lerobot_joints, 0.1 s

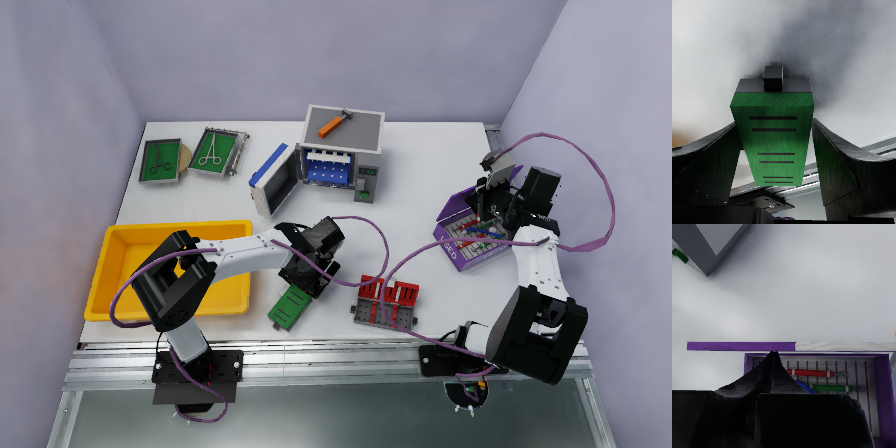R joints -23 72 48 -14 -41 -26, 346 -339 167, 79 38 -48, 42 -91 -2, 0. L joints -53 99 60 -41 -3 -17, 179 63 28, 15 -12 -98, -59 -81 1, 63. Camera -168 7 956, 49 -2 -87, -3 -100 1
{"right_j1.pos": -23.1, "right_j2.pos": 71.8, "right_j3.pos": 47.8, "right_j4.pos": -14.3, "right_j5.pos": -41.0, "right_j6.pos": -26.0, "right_grip.pos": 0, "left_j1.pos": -53.1, "left_j2.pos": 98.6, "left_j3.pos": 60.1, "left_j4.pos": -40.7, "left_j5.pos": -3.2, "left_j6.pos": -17.1, "left_grip.pos": 76}

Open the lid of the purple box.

{"right_j1.pos": -18.7, "right_j2.pos": 73.8, "right_j3.pos": 50.2, "right_j4.pos": -6.0, "right_j5.pos": -38.4, "right_j6.pos": -19.7, "right_grip.pos": 0, "left_j1.pos": -53.1, "left_j2.pos": 99.1, "left_j3.pos": 60.4, "left_j4.pos": -41.4, "left_j5.pos": -3.3, "left_j6.pos": -17.1, "left_grip.pos": 27}
